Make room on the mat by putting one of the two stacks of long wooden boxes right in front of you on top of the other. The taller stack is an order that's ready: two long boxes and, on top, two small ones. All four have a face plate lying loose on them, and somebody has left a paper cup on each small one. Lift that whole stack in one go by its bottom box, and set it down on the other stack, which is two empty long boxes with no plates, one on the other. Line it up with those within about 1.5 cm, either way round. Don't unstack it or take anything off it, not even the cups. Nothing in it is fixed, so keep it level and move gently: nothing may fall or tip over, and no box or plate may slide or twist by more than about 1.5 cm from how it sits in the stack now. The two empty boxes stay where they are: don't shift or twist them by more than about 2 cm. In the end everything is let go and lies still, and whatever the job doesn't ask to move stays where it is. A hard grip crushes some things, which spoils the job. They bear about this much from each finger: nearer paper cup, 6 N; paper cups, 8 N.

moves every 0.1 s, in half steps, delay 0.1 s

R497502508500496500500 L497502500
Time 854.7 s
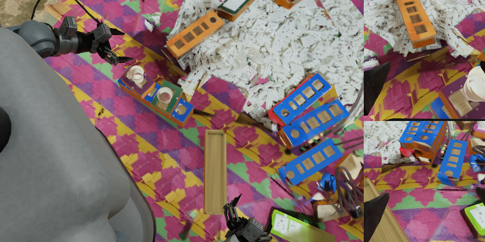C575 R555727247552555565579498438102e460638145 L457732377576559526534498406101e335645310

R493504512498494499500 L493504500500504500500
R487506528496486499500 L484510501500510500500
R479510542493478500500 L475516504500512503500
R474512558493472500500 L465522507500514503500
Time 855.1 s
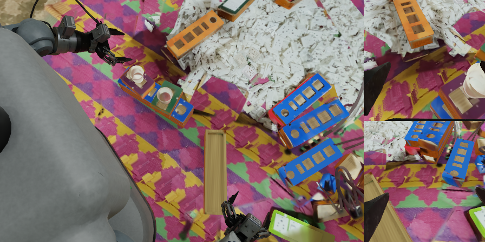C575 R553728251547557567583497444102e463638144 L456733376578559522529498404101e334644312

R470514565493470500500 L464522505500516503500
R480510547494478498500 L470520507500510503500
R478512546496480499500 L472520504500508503500
R470518557494478501500 L469522502499512502500
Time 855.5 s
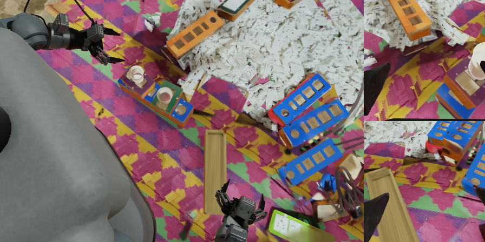C575 R548730262535560572591494460102e473640145 L450736377579560515520499402101e333641317

R470518565494476498500 L465526504499514502500
R468518566494476498500 L462528507502512501500
R468520566493476500500 L466528505502512501500
R470518565493476500500 L468530503500512503500
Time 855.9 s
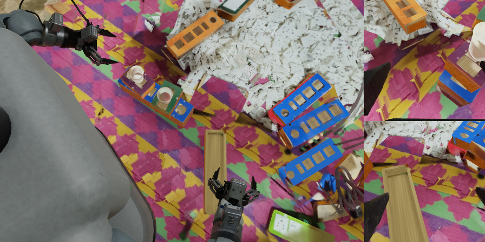C575 R541735274524563574597492476102e482646148 L444740377580560508511499401101e333640321

R472518564494476498500 L469530502500514503500
R470522565494474498500 L470530500500514503500
R473522557496476499500 L473528500500512503500
R474522558494476501500 L476530499499514502500
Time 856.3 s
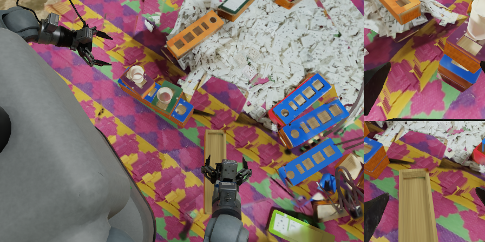C575 R534739286511567574599490494102e490654155 L439745377580561501501500400101e334640326

R472526559493474500500 L476532499499516502500
R479518552494478498500 L479528502500512503500
R477524548494476498500 L481530499500512503500
R472530554493472500500 L482532494502516501500
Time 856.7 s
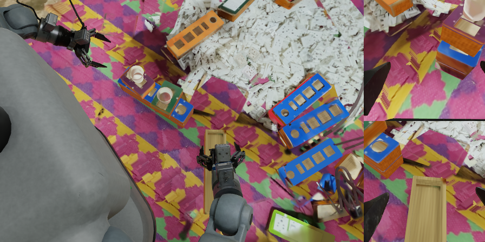C575 R529744296499570571599490512102e497661163 L435751377579561493491500400101e336642331

R481522543494480501500 L484526498502512501500
R483522542494478498500 L485530496499512502500
R474534548490470497500 L488536493499518502500
R483522537494480498500 L490526500500512503500
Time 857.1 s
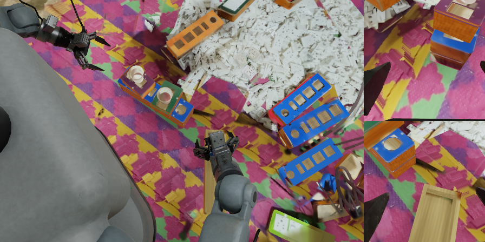C575 R523749305487574566595490530102e504667173 L432756376578561485481500402101e339645335

R488522533496480499500 L493526500500512503500
R478536533491470498500 L493532490500518503500
R475538544491464498500 L496540492500520503500
R479540542490464497500 L499540492500518500500
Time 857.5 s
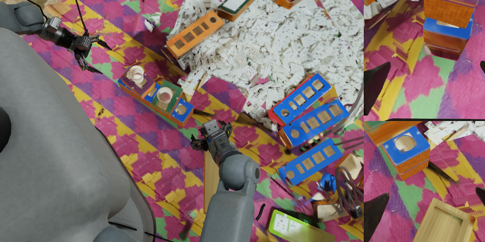C575 R518755313475577558587492548102e511672185 L431762375574563477470500405101e343649340

R483544532488466499500 L504540491500518500500
R485538526491470498500 L504538491500516503500
R496530515494480498500 L505526494500512503500
R494524511493482500500 L506520492500510500500e522526501
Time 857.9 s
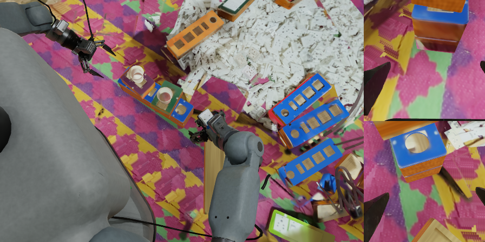C575 R514762319464581546574494567102e518674200 L432769373571563468459500409101e349655344

R494524508493480500500 L507520490500512500500e523528499
R496520509494482498500 L509518494500510500500
R499518504494486498500 L507512500500508500500
R498514503496488499500 L505514494499506502500
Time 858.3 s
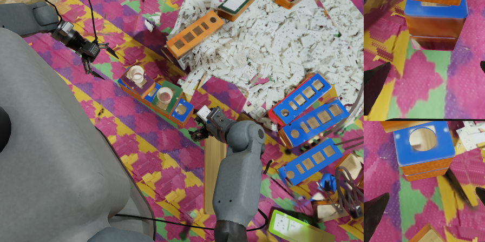C575 R512767320459583538565497576102e521675209 L433772372568563463452500412101e353659345

R498514503496486499500 L504514491499508502500
R498516503496486499500 L506514492500508500500
R499510504498490499500 L505510496
R500508500498492499500 L502508494499504502500
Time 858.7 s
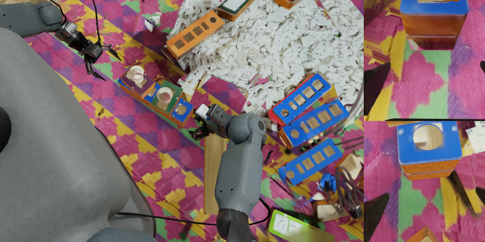C575 R511769321456584532557499582102e523675215 L434774371566564460448500415101e356661346

R498508499496492499500 L500508493499506502500
R499506502 L502506497e508510493
Le504508491
hold
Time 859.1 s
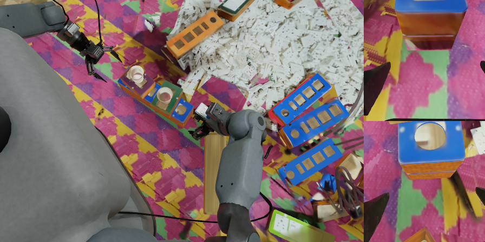C575 R511770321455585529554500584102e523675218 L435776370564564458445499416101e358663346

hold
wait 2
R495512504 L509508494
R488522509 L519516491
R481536516 L534524485
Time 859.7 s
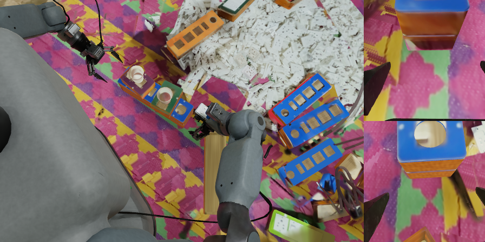C575 R510772322455585529554500584102e523675219 L436776370564564458445500416101e359664346

R476544515 L535528483
R481534506 L527518487
R486528502 L521516488
R488528506 L518516489
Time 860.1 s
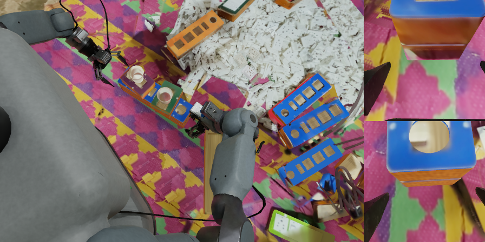C575 R507778325455585529554500584102e520677223 L441781367564564458445500416101e363668345

R485526506 L521516485
R486522502 L516514489
R492518501 L513510492
R492516501 L512508491
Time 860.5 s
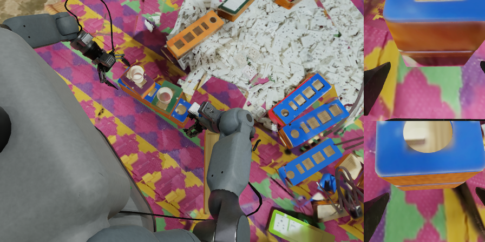C575 R505782326455585529554500584102e519678226 L445783365564564458445500416101e365670344

R492516501 L512508491
R490516500 L512510491
R489516502 L512510491
R492512501 L506506495
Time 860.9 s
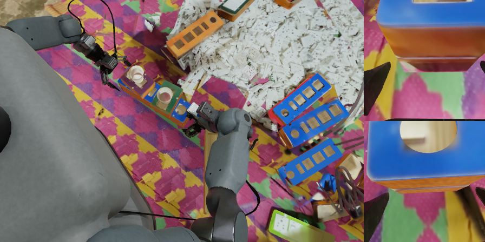C575 R504785327455585529554500584102e518679228 L447785364564564458445500416101e366671344

R496506499500502500460 L502502497500500500460
R497504498500502500460e508496496 L501502498500500500460
R497502498500500500467e507496498 L501502498500500500467
R501502498500500500484 L501502498500500500484
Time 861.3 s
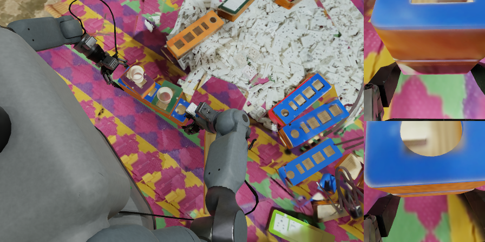C575 R503786327455584529554500584077e518679228 L447785364564564458445500416077e367671343

R501502498500500500484 L501500498500500500484
R500502497500500500484 L501500498500500500484
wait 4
R501494498 L500496500
R501490498 L500490500
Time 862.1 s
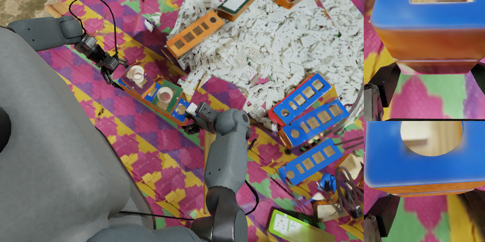C575 R503786327455585529554500584077e518678228 L447785363564564458445500416077e366671343

R499474502 L499474502
R498458506 L498458506
R500440507 L501440508
R501430506 L502430507
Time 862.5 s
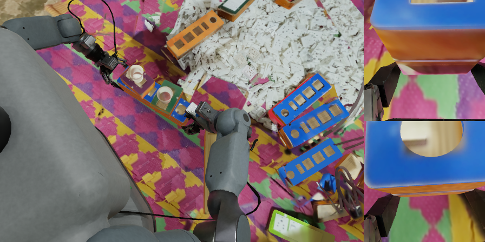C575 R503781326455585528554501584077e519678224 L447780362564564457445499416077e362668343

R505424496503504500490 L512424504501504498490
R508422486503506500490 L520422500501508498490
R514434471503510500490 L532434491501512498490
R515444459503514500490 L536446485501514498490
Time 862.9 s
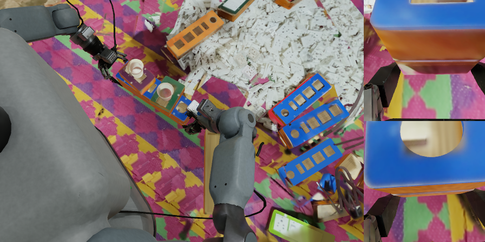C575 R505768323456585530557501582077e522675215 L450767361562564455442499418077e356662344

R519462444503516500490 L547464477501518498490
R521474441503518500490 L553474475501520498490
R515484459502514501490 L539484484501514498490
R514490458502514501490 L539492481501514498490
